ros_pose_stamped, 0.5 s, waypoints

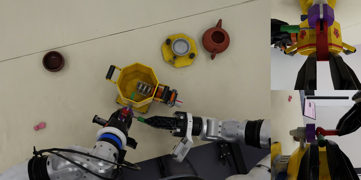R 205 -16 118, 32 95 3, -1 -3 100, 10. L 232 38 165, 59 -39 -70, 57 82 2, 16. Camera 139 34 833, 21 -5 -98, -22 -97 0
right_pose: {position: {x: 0.2048, y: -0.0157, z: 0.1183}, orientation: {x: 0.111, y: 0.687, z: 0.709, w: 0.117}}
right_gripper: {position: 0.0104}
left_pose: {position: {x: 0.2316, y: 0.0385, z: 0.1647}, orientation: {x: 0.278, y: 0.880, z: -0.104, w: 0.370}}
left_gripper: {position: 0.0155}

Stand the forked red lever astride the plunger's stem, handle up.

right_pose: {position: {x: 0.2066, y: -0.0120, z: 0.1187}, orientation: {x: 0.110, y: 0.686, z: 0.710, w: 0.115}}
right_gripper: {position: 0.0000}
left_pose: {position: {x: 0.2320, y: 0.0385, z: 0.1636}, orientation: {x: 0.279, y: 0.880, z: -0.105, w: 0.370}}
left_gripper: {position: 0.0000}
